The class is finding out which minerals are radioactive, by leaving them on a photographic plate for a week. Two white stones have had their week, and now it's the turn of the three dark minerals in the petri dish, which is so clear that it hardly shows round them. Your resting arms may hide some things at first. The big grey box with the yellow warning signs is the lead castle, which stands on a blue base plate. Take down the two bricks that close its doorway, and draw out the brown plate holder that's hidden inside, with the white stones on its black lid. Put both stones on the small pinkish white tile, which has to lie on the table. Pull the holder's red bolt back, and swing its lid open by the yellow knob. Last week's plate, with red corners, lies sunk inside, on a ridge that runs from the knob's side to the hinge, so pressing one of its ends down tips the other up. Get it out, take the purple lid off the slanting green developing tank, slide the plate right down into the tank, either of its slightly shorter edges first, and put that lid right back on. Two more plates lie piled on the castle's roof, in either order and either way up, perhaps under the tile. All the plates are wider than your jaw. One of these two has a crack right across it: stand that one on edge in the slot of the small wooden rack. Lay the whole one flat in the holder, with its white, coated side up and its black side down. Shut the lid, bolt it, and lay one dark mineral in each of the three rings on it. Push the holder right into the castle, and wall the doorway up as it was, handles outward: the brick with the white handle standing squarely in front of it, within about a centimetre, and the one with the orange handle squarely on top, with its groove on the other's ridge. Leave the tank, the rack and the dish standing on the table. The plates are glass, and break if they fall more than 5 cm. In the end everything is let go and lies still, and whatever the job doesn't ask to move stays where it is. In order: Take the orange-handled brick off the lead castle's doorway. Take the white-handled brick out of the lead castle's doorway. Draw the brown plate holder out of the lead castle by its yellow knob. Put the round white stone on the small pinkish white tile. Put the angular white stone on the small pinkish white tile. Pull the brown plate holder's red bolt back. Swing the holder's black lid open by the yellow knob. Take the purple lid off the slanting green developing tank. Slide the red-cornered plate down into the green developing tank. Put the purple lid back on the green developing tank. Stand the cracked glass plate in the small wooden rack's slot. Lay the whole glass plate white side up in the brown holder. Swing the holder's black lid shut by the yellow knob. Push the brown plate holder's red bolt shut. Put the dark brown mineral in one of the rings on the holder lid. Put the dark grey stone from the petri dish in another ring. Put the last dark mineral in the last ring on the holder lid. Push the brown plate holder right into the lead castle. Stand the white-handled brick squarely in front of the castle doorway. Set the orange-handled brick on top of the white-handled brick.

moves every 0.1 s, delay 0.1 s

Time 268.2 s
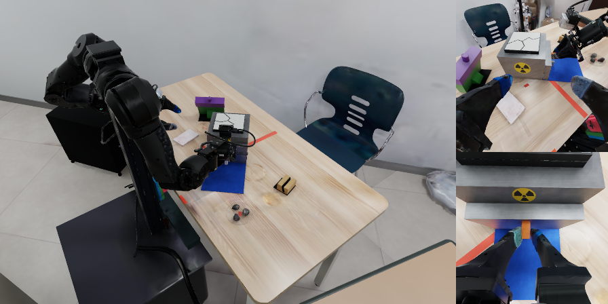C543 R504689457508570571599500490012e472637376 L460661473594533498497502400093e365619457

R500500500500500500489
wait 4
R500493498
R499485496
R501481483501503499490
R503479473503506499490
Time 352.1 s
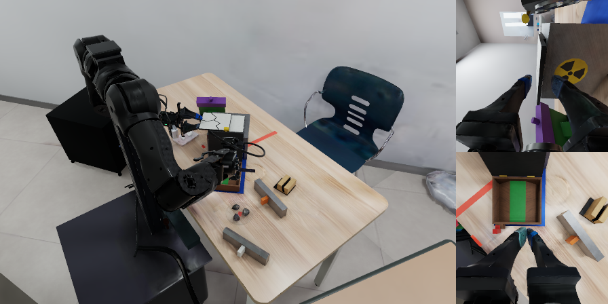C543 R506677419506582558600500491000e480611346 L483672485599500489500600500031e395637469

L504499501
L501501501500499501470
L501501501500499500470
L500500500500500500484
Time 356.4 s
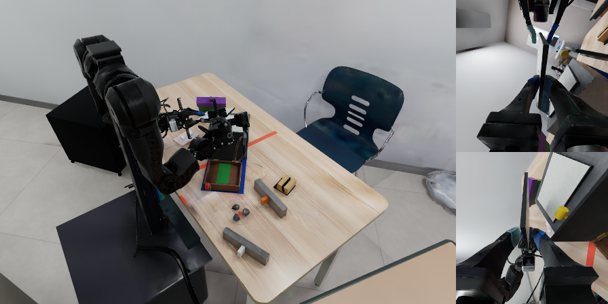C543 R495651465489538592521591465005e462640380 L485657475593470478522591465006e401641460

R499500501500500500495
R499500501501500500495
R500500501500500500495
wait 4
L500500499500500500523
L500500499500500500523
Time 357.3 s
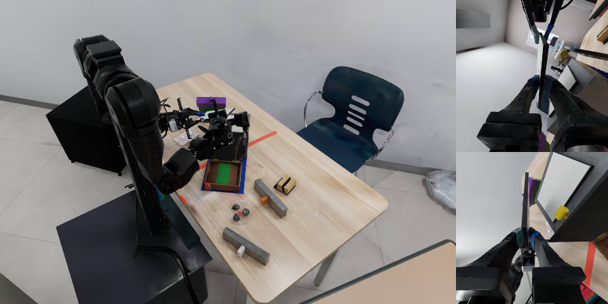C543 R495651465489538592522591465006e462640380 L485657475593470478522591465008e401641460

L500500500499500500517
hold
hold
hold
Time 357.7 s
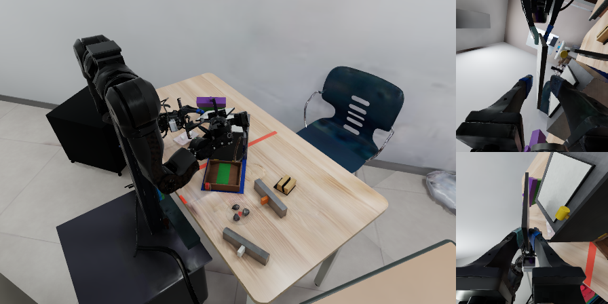C543 R495651465489538592522591465006e463640380 L485657475593470478522591465028e400640460

hold
R508497497 L490503503
R515495495500499498495 L479506505
R526489491498500491495 L475510506
R531485488496501484495e513498506 L476511507
R538480483494502477495e514496503 L486507504
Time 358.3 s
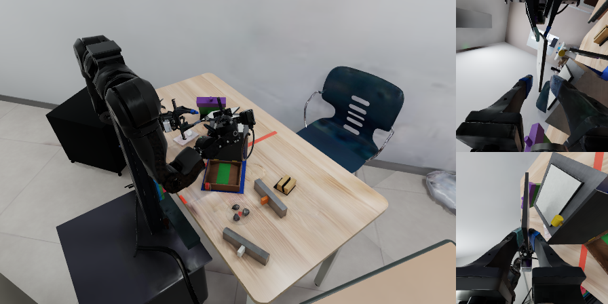C543 R501649463491541591529588463006e467639380 L478659476592468478522590463028e398640460

R542476481495503475495 L494504503
R544481475492504472495 L498500502
R542486472491506472495 L498500502
R538495470490505473495 L498501502
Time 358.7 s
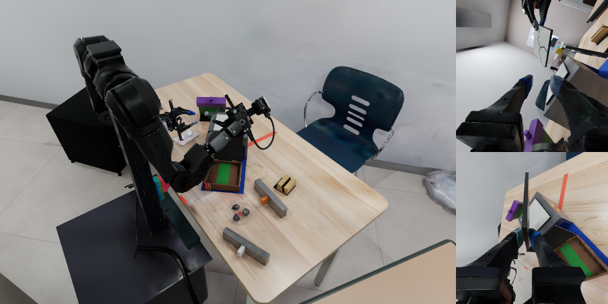C543 R520642453515551585558565451006e473636377 L476660476592469478521590463028e397640461

R536502469490504474495 L499501502
R532515468488502474495
R529523469488501475495
R526533471487500476495
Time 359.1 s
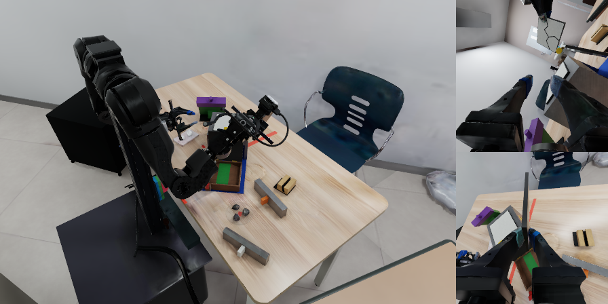C543 R534645441538553576575530442006e474634369 L476660477593469478521591464028e397640461

R523537473487500476495
R519544475488500476495
R516548476488500476495
R511549479489501480495
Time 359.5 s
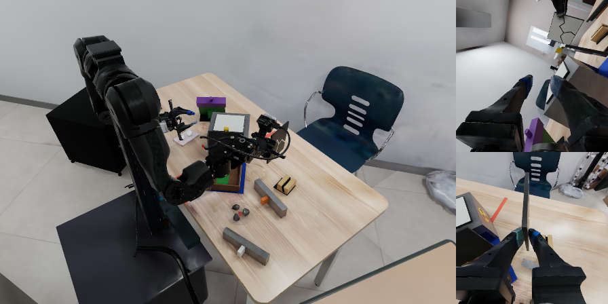C543 R545660431558545567579489439006e471633365 L476660477593469478521591464028e397640461

R509546483491502482495
R505535488493502487495
R503525492495502492495
R503509497499501495495
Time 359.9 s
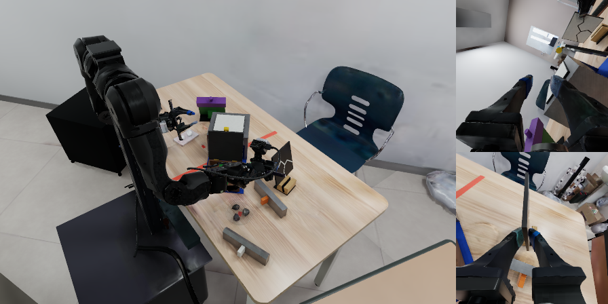C543 R548674425568539561573467440006e469634365 L476660477593469478521591464028e397640461

R501503499
hold
R500498501
hold
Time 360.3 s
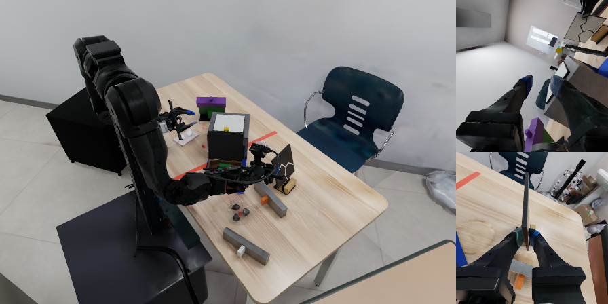C543 R548675425569539561572467439006e469634366 L476660477593469478521591464028e397640461

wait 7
R500505498
R501510497499500501495
R502513496
R503511497
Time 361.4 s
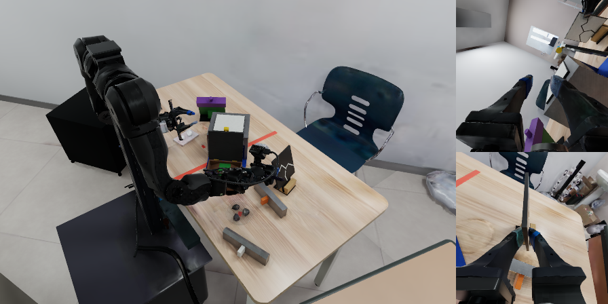C543 R548678424569539561572466440006e470634367 L476660477593469478521591464028e397640461

R503511498
R503512498
R503512498
R503511498
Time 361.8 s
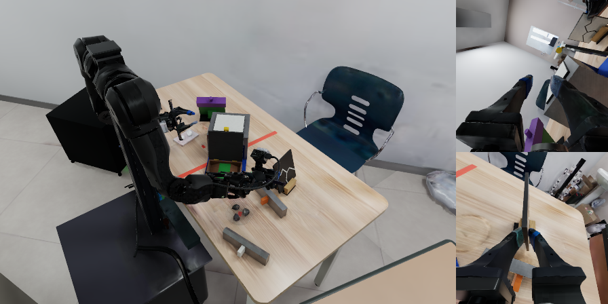C543 R550681423569539561572466439006e471635368 L476660477593469478521591464028e397640461

R501507499
R500503500
hold
hold
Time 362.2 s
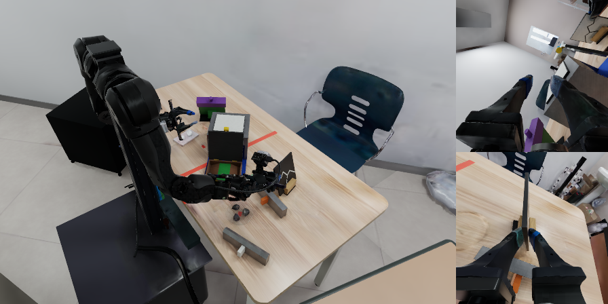C543 R550683423569539561572466439006e472635369 L476660477593469478521591464028e397640461

R500501501501500501529 L505498501497498504533
R500501501501500501529 L510497501493497507533
R494499493500500501520 L517494500488497511519
R489496486 L523493501484495516500
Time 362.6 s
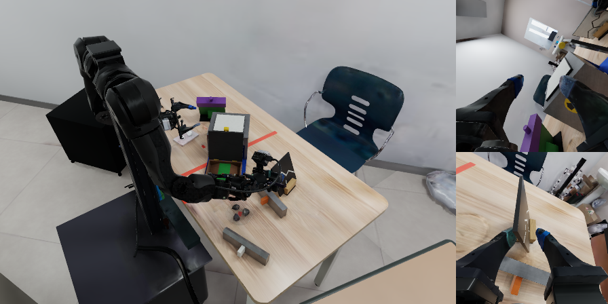C543 R549682423569538562573467440033e471634368 L480660480597478487515588455059e395639459

R484494482498498502500 L527491500482495518500
R483491483497497503500 L528491499481495519500
R479491488495494507467 L530492500481494519500
R476492491493491510467 L531492500480493518500
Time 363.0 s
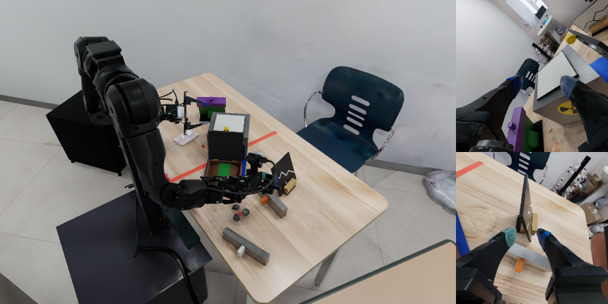C543 R541680418563545563577469445019e467631360 L491660482600507500495574433059e395640456

R467491495491487512481 L533492502480493518500
R458491498489484515500 L535493503480494518500
R451493503488482517500 L536495506481493518500
R450494506488482517500 L538497506481493518500e551501507
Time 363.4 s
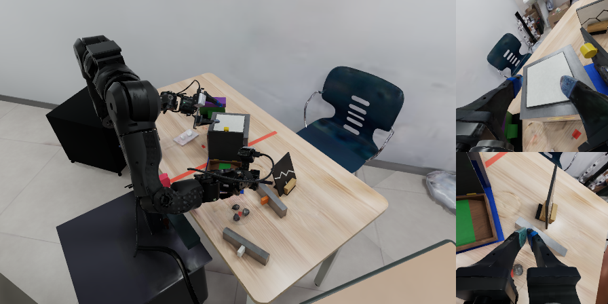C543 R525677417537566565592482466000e467626351 L503661484593537504485548413059e408641455

R454497506489484515500 L540502505480493518500e555494514
R458499505490486513500 L540509505481494519500
R468501503492489510500 L541510501481494517500
R478500503495492506500e514488495 L539511503482494516500
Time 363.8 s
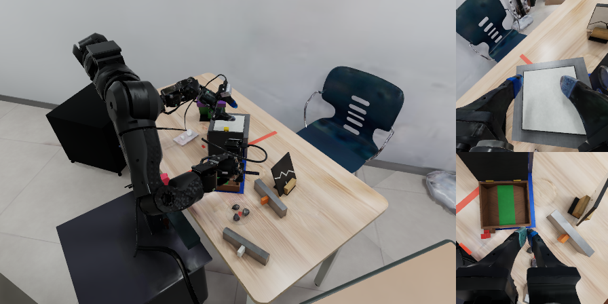C543 R510677419513579560599496484000e469622348 L516664486581559501486520403059e427639458

R491499501497496503500e514487495 L530509501486496512500e536476524
R497500498 L522506500491498508500e522480525
L508506502498500505500
L501503501
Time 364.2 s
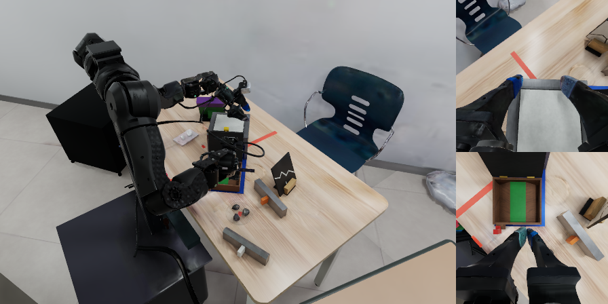C543 R506677419506581558599500490000e472619347 L527668487571570493490501401059e441630465

L500501499
hold
hold
hold
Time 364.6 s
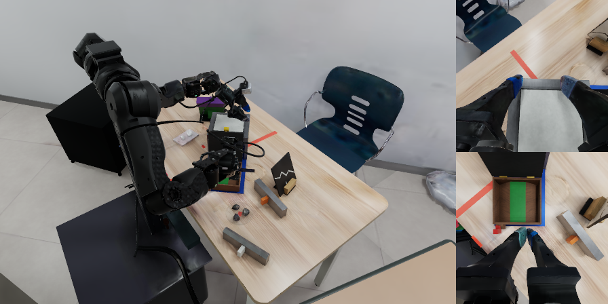C543 R506677419506581558599500490000e472619347 L527668487571570493490501401059e442630466

hold
L502508499
L503516498499500501500
L499519498
L497515501501501502500
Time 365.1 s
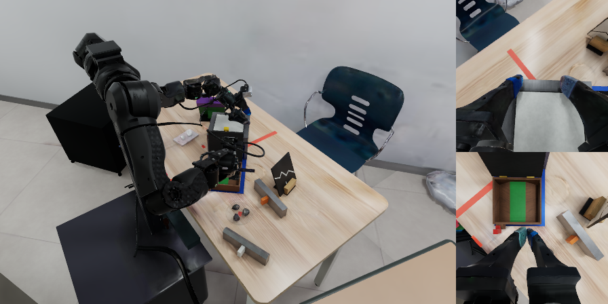C543 R506677419506581558599500490000e472619347 L528672486571570492490499401059e442629466

L490510502502501508500e496499511
L482507503502500514500e496498512
L477507505504501518500
L476507504503500519500
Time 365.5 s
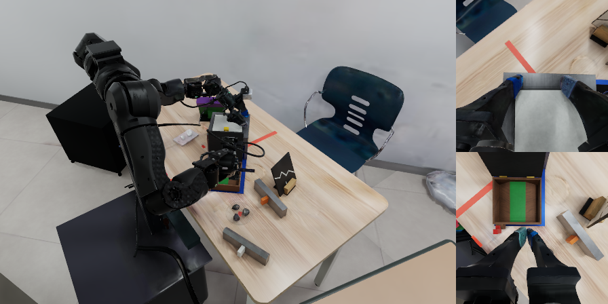C543 R506677419506581558599500490000e472619347 L525674486563577492489499401059e442628469

L475507503503500520500
L475506502502500519500e502494509
L474506502502500519500e502493511
L472507505504501520500
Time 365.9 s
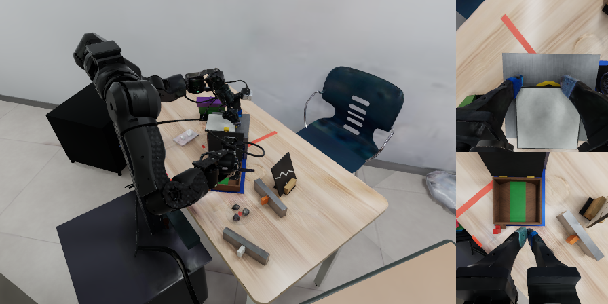C543 R506677419506581558599500490000e472619347 L515674487540592495489499401059e444626471

L477506504503500517500
L480506502501500515500
L487506500500500509500
L492506499500500505500e499499505
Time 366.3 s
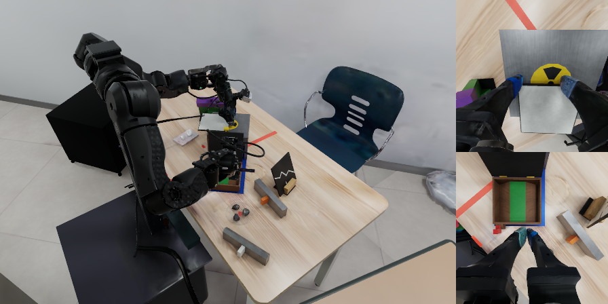C543 R506677419506581558599500490000e472619347 L510674488525597497489500401059e445623473

L498502498500500502500e499497506
L501498500
L505493499500500498500
L508488498500500496500
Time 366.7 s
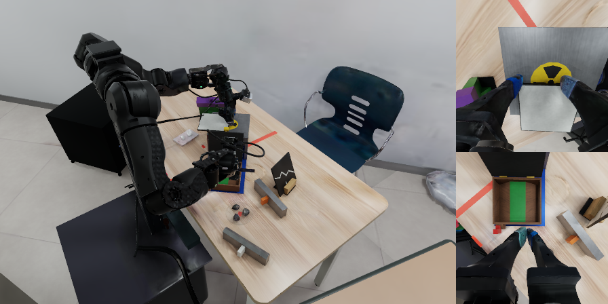C543 R506677419506581558599500490000e472619347 L510674488523597498489500401059e445622475

L508485498499500493500
L505485499499500493500e491501511
L502492500499500496500e493500510
L500497503
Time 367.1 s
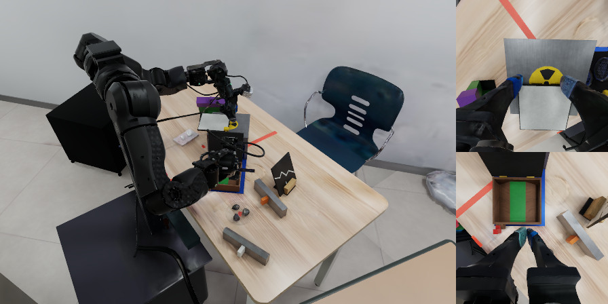C543 R506677419506581558599500490000e472619347 L511670488530595496490499401059e444623476

L501498500
L502498499
L502499499
hold
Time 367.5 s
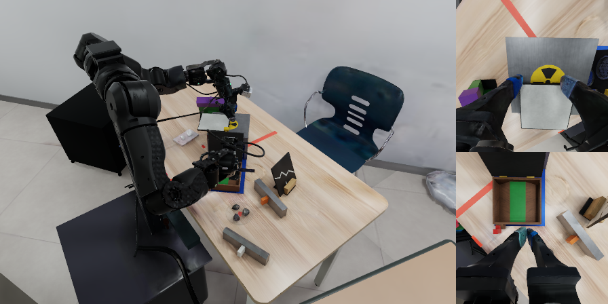C543 R506677419506581558599500490000e472619347 L512669488530595496490499401059e442623477

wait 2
L496496499503502497471
L491493499505505494471
L481491500510509490483
L474490500513511486500
